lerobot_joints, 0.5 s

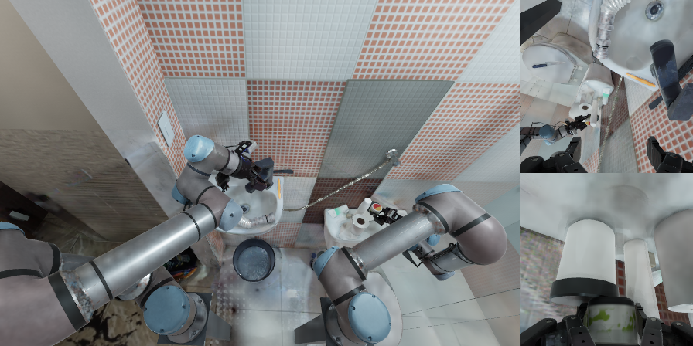R joints 26 -23 96 -148 -29 -106, 579 -642 -195, 73 50 -46, -56 83 0, 55. L joints 51 -105 125 -149 -107 21, 420 20 303, 28 -60 -75, 91 42 0, 78. Camera -78 17 940, 63 2 -78, 3 -100 0
{"right_j1.pos": 25.9, "right_j2.pos": -23.0, "right_j3.pos": 95.6, "right_j4.pos": -147.7, "right_j5.pos": -29.1, "right_j6.pos": -106.3, "right_grip.pos": 63, "left_j1.pos": 51.0, "left_j2.pos": -104.9, "left_j3.pos": 125.2, "left_j4.pos": -148.5, "left_j5.pos": -106.9, "left_j6.pos": 20.7, "left_grip.pos": 89}

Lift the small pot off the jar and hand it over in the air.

{"right_j1.pos": 23.6, "right_j2.pos": -38.0, "right_j3.pos": 101.8, "right_j4.pos": -130.6, "right_j5.pos": -30.3, "right_j6.pos": -115.9, "right_grip.pos": 17, "left_j1.pos": 51.0, "left_j2.pos": -104.9, "left_j3.pos": 125.2, "left_j4.pos": -148.5, "left_j5.pos": -106.9, "left_j6.pos": 20.7, "left_grip.pos": 89}
